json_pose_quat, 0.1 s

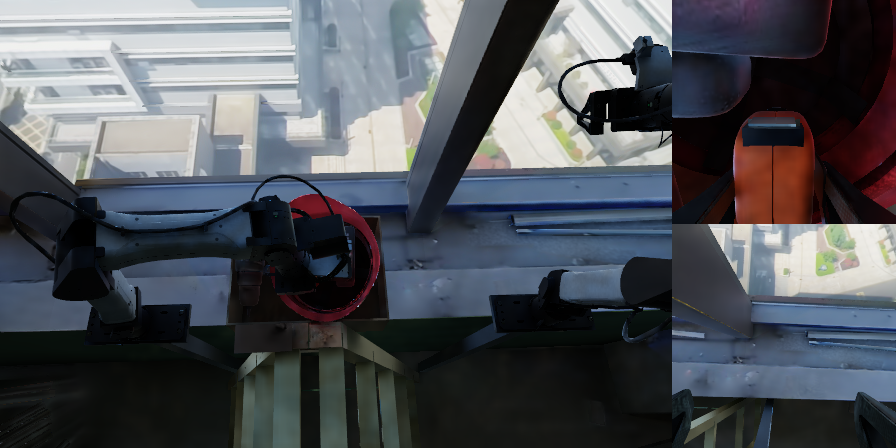R 273 -471 757, 50 0 -87, 3 -100 2, 98. L 59 78 566, 2 -9 -100, -100 -3 -2, 46. Camera -176 23 1351, 40 -2 -92, -3 -100 1
{"right": {"position": [0.273, -0.471, 0.757], "rotation": [0.006, 0.966, 0.015, 0.257], "gripper": 0.098}, "left": {"position": [0.059, 0.078, 0.566], "rotation": [0.026, 0.716, -0.697, 0.040], "gripper": 0.046}}

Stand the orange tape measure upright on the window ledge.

{"left": {"position": [0.059, 0.074, 0.627], "rotation": [0.053, 0.714, -0.695, 0.071], "gripper": 0.035}}
